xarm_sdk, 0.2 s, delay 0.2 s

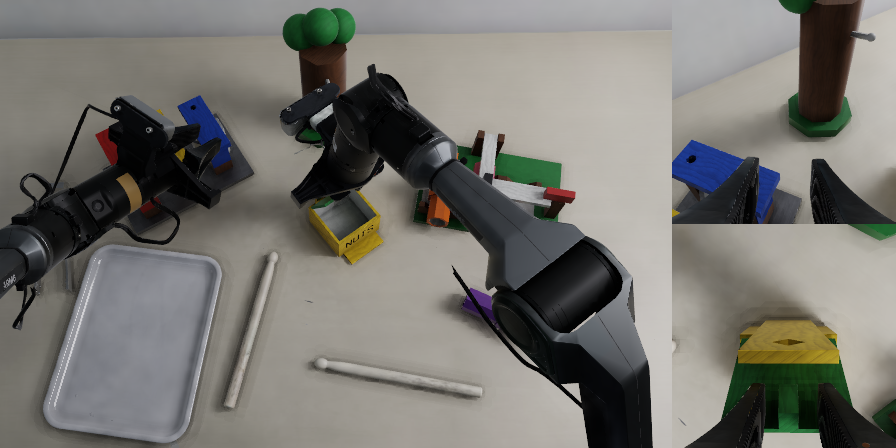R 393 -7 121, 15 12 -98, 60 -80 -1, 27. L 433 177 164, 74 -51 -44, -59 -81 -5, 27. Camera -2 1 856, 41 0 -91, 0 -100 0
right.set_servo_cartesian([393.5, -7.3, 121.3, -179.4, -10.9, 36.5])
right.set_gripper_position(243)
left.set_servo_cartesian([432.8, 177.0, 163.9, -172.9, -64.0, -42.5])
left.set_gripper_position(243)

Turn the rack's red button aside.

right.set_servo_cartesian([390.0, -12.3, 141.5, -179.5, -15.9, 36.9])
right.set_gripper_position(247)
left.set_gripper_position(251)
